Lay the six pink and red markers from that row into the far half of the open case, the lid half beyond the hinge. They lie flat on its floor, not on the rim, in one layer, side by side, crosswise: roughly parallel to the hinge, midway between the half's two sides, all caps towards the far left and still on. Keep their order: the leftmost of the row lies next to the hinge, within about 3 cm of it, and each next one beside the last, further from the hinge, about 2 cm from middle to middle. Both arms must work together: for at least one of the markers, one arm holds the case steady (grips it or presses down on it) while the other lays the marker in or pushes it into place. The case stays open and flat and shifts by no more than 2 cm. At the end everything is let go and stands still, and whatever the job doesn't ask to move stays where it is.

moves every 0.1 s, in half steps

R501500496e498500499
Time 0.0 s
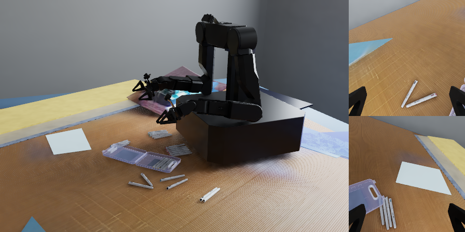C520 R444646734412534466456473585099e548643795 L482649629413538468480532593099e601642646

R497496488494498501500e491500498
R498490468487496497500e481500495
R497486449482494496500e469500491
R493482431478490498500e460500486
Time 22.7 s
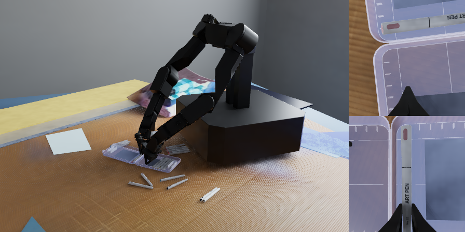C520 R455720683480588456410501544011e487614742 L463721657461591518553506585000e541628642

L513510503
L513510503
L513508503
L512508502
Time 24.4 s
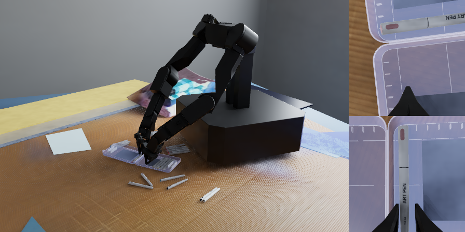C520 R454720684479588457410500544019e487614742 L463721657461590518553506585000e541629642

R506498492 L510508500
L510508500
L510508500
R492492491493502505500 L510508500
R488486480487502507500 L510508500
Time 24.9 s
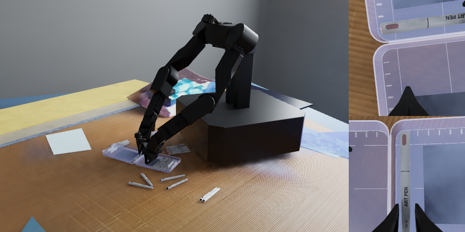C520 R454719682477586454410500544019e487614742 L463721657461590518553506585000e541629642

R488476467478500508500 L510508500
R483468461472500513500 L510508500
R468460482483504509500 L510508500
R459454503496504505500 L510508500
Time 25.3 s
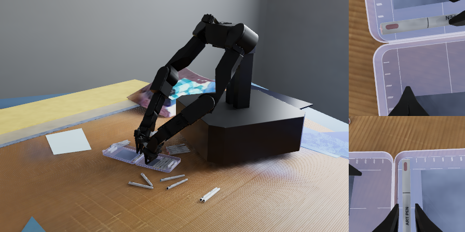C520 R451714677472578443410500544019e486614744 L463721657461590518553506585000e541629642

R477452507501510498500 L510508500
R493456502505516494500 L510508500
R551480490504514482500 L510508500
R581500491505514478500 L510508500
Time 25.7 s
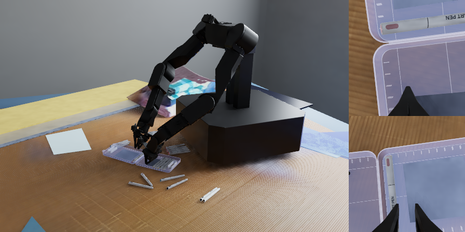C520 R450710681468583454417499555019e481611751 L463721657461590518553506585000e541629642

R570504489502508481500 L510508500
R561500497504512482500 L510508500
R543494511510524485500 L510508500
R560486486506518482500 L510508500
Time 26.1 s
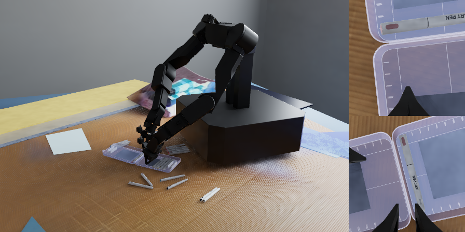C520 R461710683473589464424503565019e482613753 L463721657461590518553506585000e541629642

R578486463503514480500 L510508500
R563486463501510486500 L510508500
R563486466502510484500 L510508500
R561492487508520481500 L510508500
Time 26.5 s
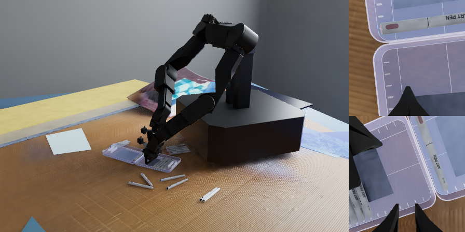C520 R471709681478594474433505574019e484614751 L463721657461590518553506585000e541629642

R562498496511522480500 L510508500
R567500492509522479500 L510508500
R568498485509522479500 L510508500
R567498489511522480500 L510508500
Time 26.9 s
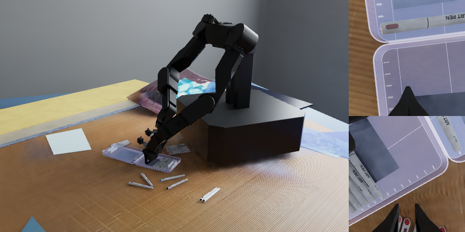C520 R482711684487598488449504586019e488617748 L463721657461590518553506585000e541629642

R561504494512524482500 L510508500
R557508499511524480500 L510508500
R532506495506514489500 L510508500
R515510507506514492500 L510508500
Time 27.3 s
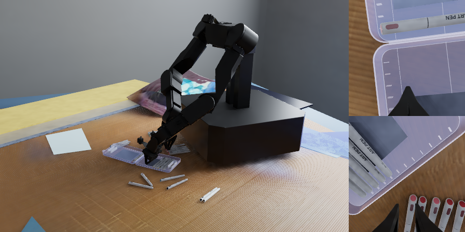C520 R492712684496600496460503591019e492620745 L463721657461590518553506585000e541629642

R509514520509516492500 L510508500
R515516517509514492500 L510508500
R518514504504508495500 L510508500
R516508490 L510508500
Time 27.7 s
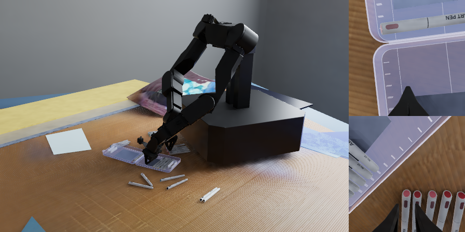C520 R495714687500600500465500594019e493622745 L463721657461590518553506585000e541629642

R513506490 L510508500
R510506490 L510508500
R507508491498502499500 L510508500
R507510495 L510508500
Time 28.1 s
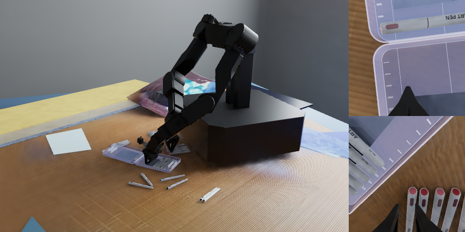C520 R497716686500600500465500594019e495623743 L463721657461590518553506585000e541629642

R508512503503500500500 L510508500
R503508502 L510508500
R500504497 L510508500
L510508500
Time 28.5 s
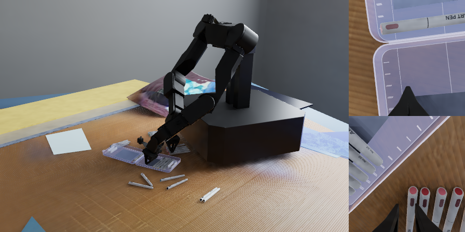C520 R498716686500600501466500594019e496623743 L463721657461590518553506585000e541629642

L510508500
L510508500
L510508500
L510508500
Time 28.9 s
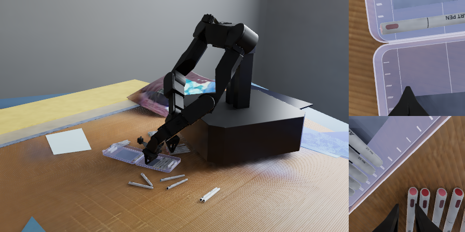C520 R498717686500600501466499594019e496623743 L463721657461590518553506585000e541629642

L510508500
L510508500
L510508500
L510508500
L510508500
L510508500
L510508500
R502502504500506500500 L510508500
R502502507502514501500 L510508500
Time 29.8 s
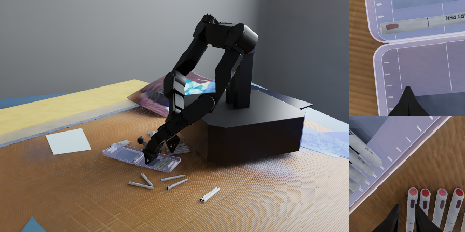C520 R498717687499600501467499594019e496624743 L463721657461590518553506585000e541629642

R512508507500512500500 L510508500
R516510502 L510508500
R515508504 L510508500
R510506503 L510508500
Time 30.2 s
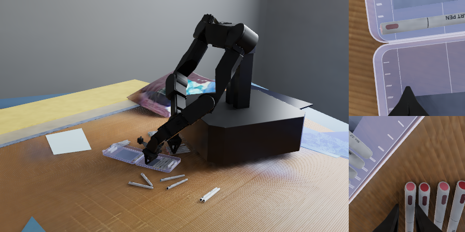C520 R501719688499600502470498595019e499626744 L463721657461590518553506585000e541629642

R506504499 L510508500
R505502497 L510508500
R504502495497502498500 L510508500
R503500492 L510508500
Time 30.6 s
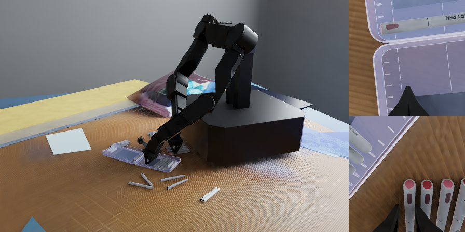C520 R502720688500600501470499595019e499627744 L463721657461590518553506585000e541629642

R505502497 L510508500
R507506498497504498500 L510508500
R508506499498502499500 L510508500
R508506506 L510508500
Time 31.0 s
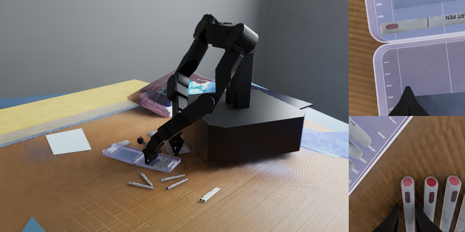C520 R504722688501600500470500595019e500627744 L463721657461590518553506585000e541629642

R503504502500500500481 L510508500
R502502501500500500481 L510508500
R497498500500500500490 L510508500
R497498500500500500490 L510508500
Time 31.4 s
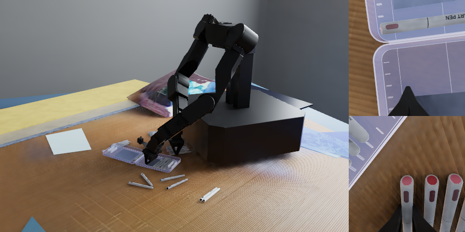C520 R505722688501600500470500595011e501628745 L463721657461590518553506585000e541629642

R497498500500500500490 L510508500
R469488504500502503490 L510508500
R441476507501502506490 L510508500
R431472504499502507490 L510508500
R433464508499502507490 L510508500
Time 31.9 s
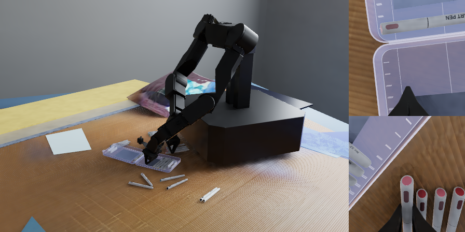C520 R497719689498600501471499596011e497625745 L463721657461590518553506585000e541629642

R450462511 L510508500
R449460516497482500490 L510508500
R437460524497466500490 L510508500
R444472525499478504490 L510508500
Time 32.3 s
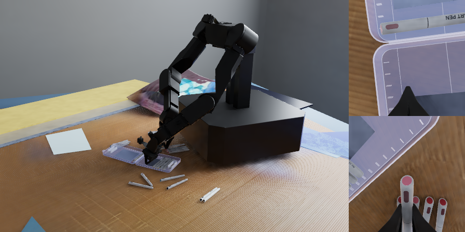C520 R487713693499600501460498592011e489619749 L463721657461590518553506585000e541629642

R446482529499478504490 L510508500
R454486530498466499490 L510508500
R459484523500476503490 L510508500
R435486537502482507490 L510508500
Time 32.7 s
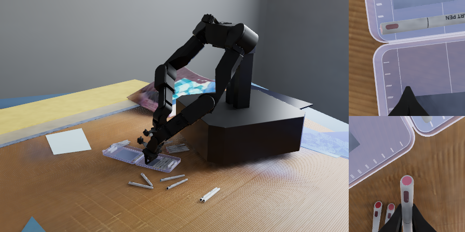C520 R480712697499600500444499583011e483613753 L463721657461590518553506585000e541629642

R443494536500472503490 L510508500
R439496541502478504490 L510508500
R425498550503480505490 L510508500
R421500552503470505490 L510508500
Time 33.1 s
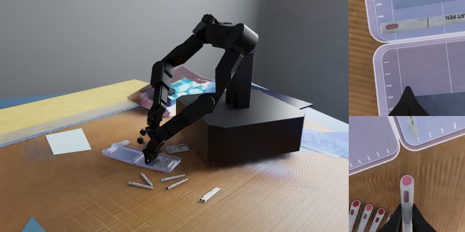C520 R472712702500600498427501569011e479608755 L463721657461590518553506585000e541629642

R435500543506482505490 L510508500
R431504548505488507490 L510508500
R432512543502480504490 L510508500
R441508542505490504490 L510508500
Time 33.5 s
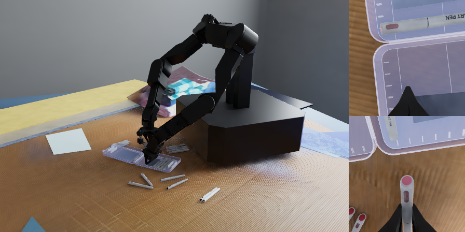C520 R464714709500600500418500557011e477606755 L463721657461590518553506585000e541629642

R464520525505500504490 L510508500
R501536498500498497490 L510508500
R510538497 L510508500
R514530498 L510508500
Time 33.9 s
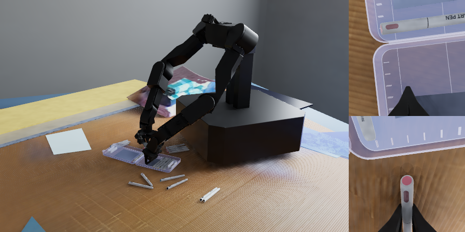C520 R463720710501600500417501556011e480609752 L463721657461590518553506585000e541629642

R498514506 L510508500
R487506507 L510508500
R492504504500502503520 L510508500
R501502498499500502520 L510508500
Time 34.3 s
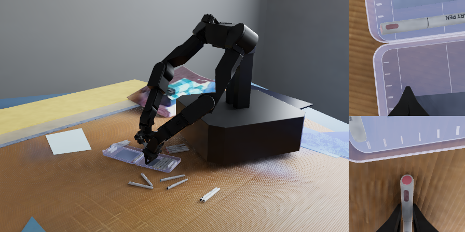C520 R461721711500600500418500557021e481610751 L463721657461590518553506585000e541629642

R506502499498498499516 L509508502
R506502499 L510508500
L510508500
L510508500
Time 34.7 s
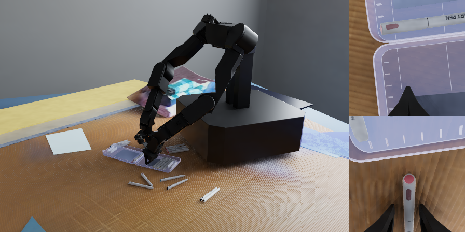C520 R462721710500600500417500556029e480610752 L463721657461590518553506585000e541629642

L510508500
R469478506500502503530 L510508500
R439454510499506504530 L510508500
R444454509494504508517 L510508500
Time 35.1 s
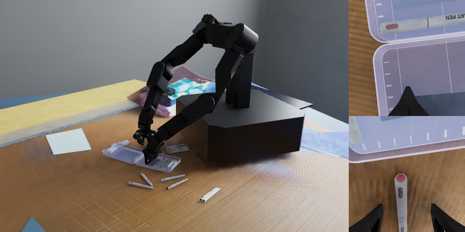C520 R457718711498600500418499557058e479608753 L463721657461590518553506585000e541629642

R462466513490504510500 L510508500
R520494523485502506500 L510508500
R556510529479498507500 L510508500
R565508537474498507500 L510508500
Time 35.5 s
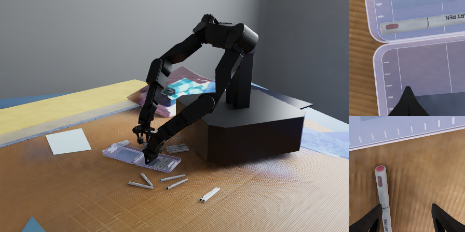C520 R457717717488599489419497558059e477606765 L463721657461590518553506585000e541629642

R553498537471498510500 L510508500
R539486531470498515500 L510508500
R533484529469500516500 L510508500
R539492528473500512500 L510508500
